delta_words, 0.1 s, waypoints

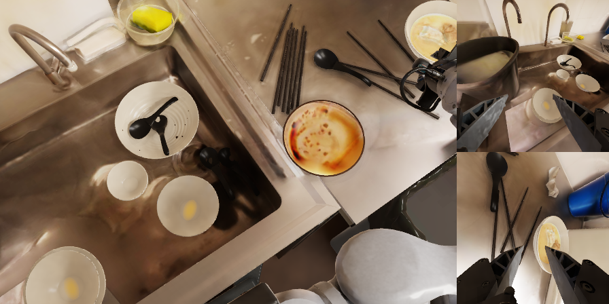R 430 851 486, 6 72 70, 41 -65 64, 36. L -438 784 -73, -13 60 79, 99 1 16, 78. Camera 1111, 0 95 32, 100 0 0

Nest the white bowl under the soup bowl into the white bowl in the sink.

R right 5 down 1 away 3 cw 1 open 1
